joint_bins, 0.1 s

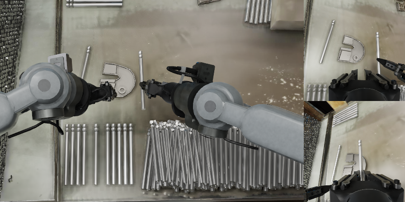R joints 18 39 -74 106 140 -7 30, 527 -36 72, 43 50 -75, 3 -84 -54, 11. L joints -13 -46 56 -103 -148 22 -59, 491 40 102, 28 -34 -90, 4 -93 37, 18. Camera 112 -49 1229, 31 -1 -95, -2 -100 0

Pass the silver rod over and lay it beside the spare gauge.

133 137 126 114 126 118 138 0 127 130 134 115 131 121 112 52
